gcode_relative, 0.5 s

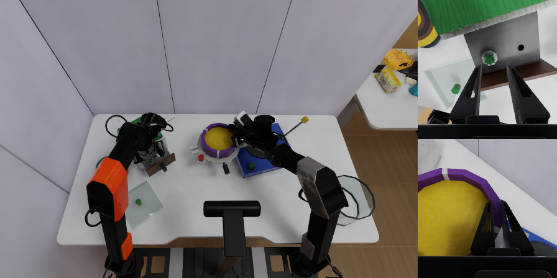R 452 -54 177, 68 61 -41, 69 -72 8, 12. L 332 246 151, 24 9 -97, 36 -93 1, 33. Camera -81 49 943, 53 -2 -85, -1 -100 2

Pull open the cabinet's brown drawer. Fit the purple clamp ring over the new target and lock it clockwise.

T1 G91 G1 X0.8 Y2.0 Z6.5 A0.3 B-0.2 C-0.1 S28.1
T2 G91 G1 X3.4 Y4.5 Z-18.4 A0.4 B0.0 C0.3 S33.1
